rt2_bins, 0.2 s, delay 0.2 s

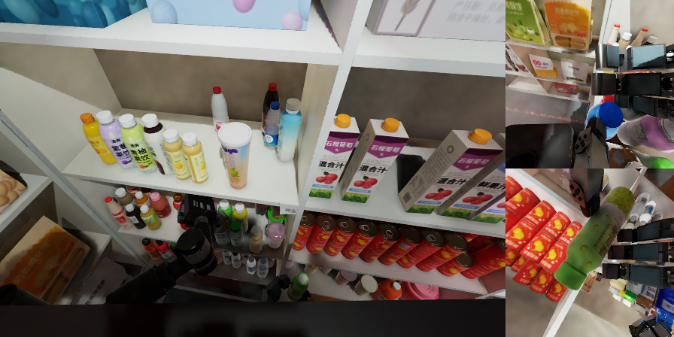R 252 -166 76, 86 -50 -10, -51 -86 -6, 27, tips -112 -60 135, -119 -122 124, -81 -124 122, -49 -131 117. L 448 208 172, -36 44 -82, 69 72 8, 0, tips -112 70 128, -114 118 128, -51 82 91, -31 101 83. Base. Camera 40 0 951, 68 -1 -74, -1 -100 0

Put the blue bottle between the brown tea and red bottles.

0 128 128 128 128 128 128 200 128 128 128 128 128 128 128 128 128 128 128 128 131 128 127 127 128 130 255 128 128 128 128 128 128 128 128 128 128 128 128 128 128 128
